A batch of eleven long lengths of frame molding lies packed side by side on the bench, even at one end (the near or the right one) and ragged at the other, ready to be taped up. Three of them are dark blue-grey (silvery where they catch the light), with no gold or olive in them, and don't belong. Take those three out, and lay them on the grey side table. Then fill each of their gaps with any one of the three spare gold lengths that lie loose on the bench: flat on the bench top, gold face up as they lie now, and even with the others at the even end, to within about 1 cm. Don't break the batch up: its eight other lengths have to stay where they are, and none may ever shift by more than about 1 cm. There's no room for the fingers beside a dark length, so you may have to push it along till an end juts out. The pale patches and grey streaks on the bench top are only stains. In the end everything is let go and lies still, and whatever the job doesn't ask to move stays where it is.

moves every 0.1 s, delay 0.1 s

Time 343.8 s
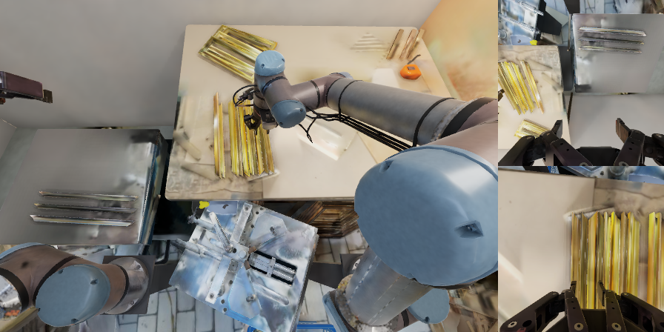C566 R515675359500600500400500490039 L389588323500589546400501499088

R505493499
R503496499
R501498499
hold
hold
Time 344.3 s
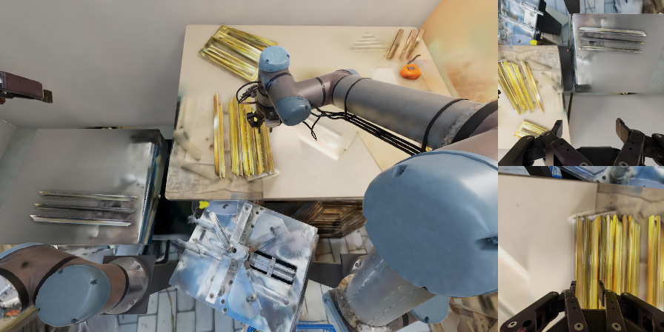C566 R517673359500600500400500490039 L389588323500589546400501499088

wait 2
R504501503
R519502511
R543503523
R573505536
R604507546
R635508551
